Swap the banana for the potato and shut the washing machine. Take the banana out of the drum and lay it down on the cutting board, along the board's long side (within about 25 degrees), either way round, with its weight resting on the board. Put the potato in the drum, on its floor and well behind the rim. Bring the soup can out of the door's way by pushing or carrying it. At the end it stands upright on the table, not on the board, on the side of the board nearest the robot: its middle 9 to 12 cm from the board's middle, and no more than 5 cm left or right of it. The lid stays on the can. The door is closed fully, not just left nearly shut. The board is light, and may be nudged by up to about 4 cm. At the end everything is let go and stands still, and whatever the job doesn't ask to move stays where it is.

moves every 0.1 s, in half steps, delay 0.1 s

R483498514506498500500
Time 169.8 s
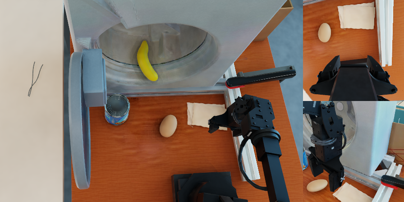C570 R564668293494600497400494505056

R464498523510496502500
R438492548520492501500
R421490564526490498500
R408490571528486498500
R405490574528488498500
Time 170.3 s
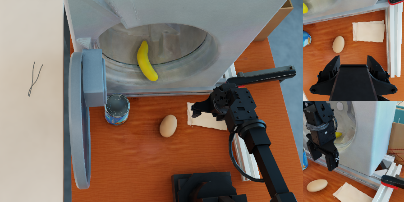C570 R551666304495599512400495501056

R402490571528488498500
R402490571528486498500
R412492564527488499495
R422494557524490499495
R435494545518490499500
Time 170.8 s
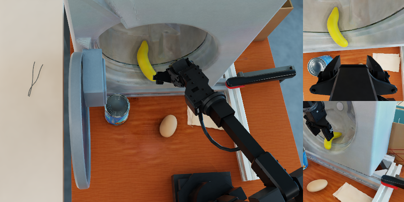C570 R529662323496593537400498492054

R442496535514492500500
R460500524511496500500
R471500516507496499500
R484502507
R492502500
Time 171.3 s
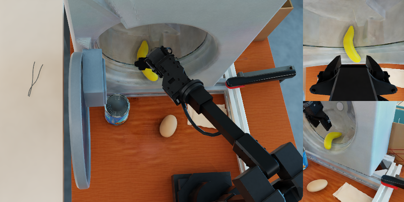C570 R519660331495588547401501488052

R494504497
R494504497
R496506496
R494504497
R497504497
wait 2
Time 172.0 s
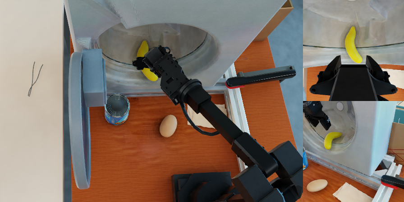C570 R518660331494588547401501487052

hold
R497520511500492503500
R494536522500482506500
R496554531498478504500
R502564537497480503500
R501564530496488501500
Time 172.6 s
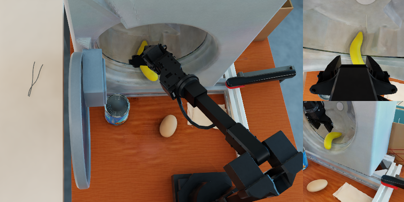C570 R514667337484586548404497474052

R498556527
R498538521
R498528516
R500510511500498500460
R501502504500498500460
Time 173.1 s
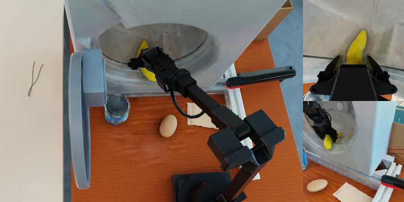C570 R514679341482587545405496470045

R504500502500500500463
R503500503500500500470
R504500504500500500470
R503498503500500500470
R503482494
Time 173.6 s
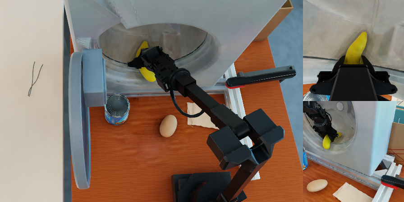C570 R514679341482588545405496470031

R503466486
R502454479
R502444473
R502454479
R500468483
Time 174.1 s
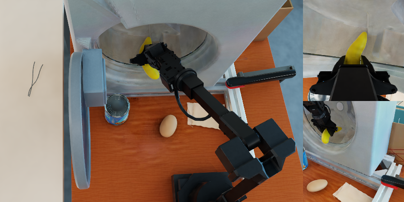C570 R515670340482587547404496471031

R502484487
R500494492
R499498490
R500496492
R500498492
R500498492
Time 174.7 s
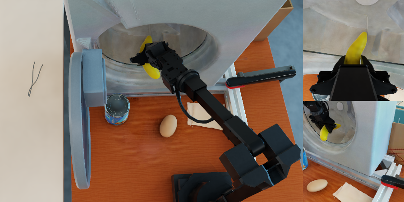C570 R515668338482587547404496471031

R500498494
hold
hold
hold
R506500478500494500490
R512500455500490500490
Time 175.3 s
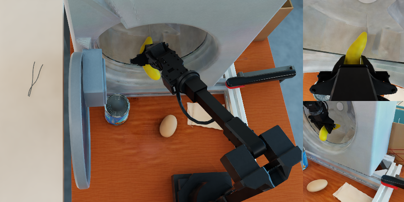C570 R515668337482587546405496470031

R527502424501476501490
R539506402504462502490
R554514426503452500490
R543510473504464502490
R551516487503464500490
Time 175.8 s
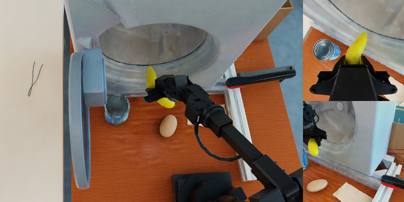C570 R523670316469588536420496440031

R537514487503466500490
R555522492500460500490
R572532492503428497490
R599544494501432499490
R608556494496438498490
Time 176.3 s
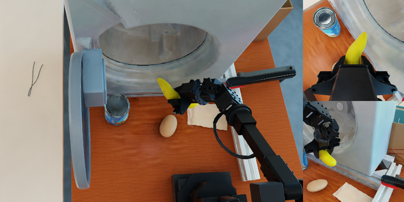C570 R538675311455587520463502407031

R608554494496456498490
R603550498499470499490
R585550497497480500490
R566548500499486499490
R540550498499492499490
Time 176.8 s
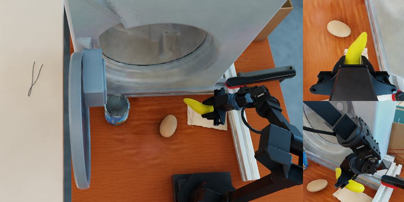C570 R562688308452587502498501400031

R521556499
R511550503
R508540503
R506522503499500499519
R507510502499500499519
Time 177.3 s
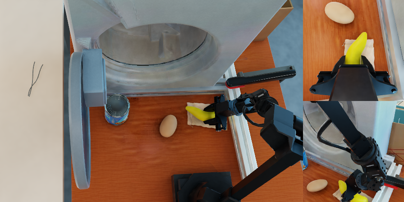C570 R565698307451587498502499400032

R506510503500502497515
R507506504
R507506504
R506506503
R506504503
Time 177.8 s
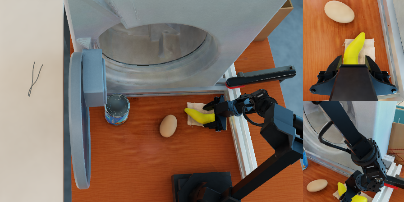C570 R565699307451587498502498400048

R504502502
R504500504
hold
hold
hold
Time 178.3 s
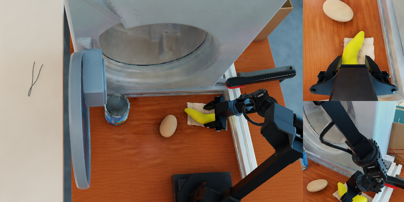C570 R565699308452587498501499400048

R511480500
R521460499
R510448496494522497500
R496444496489546494500
R472464488485562493500
R455486482482572490500
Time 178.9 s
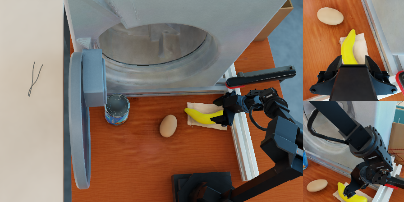C570 R568690309456589506476494403048

R447494482479572490500
R448492486482574490500
R448494483481574488505
R447494482481570488505
R448494483481570488500
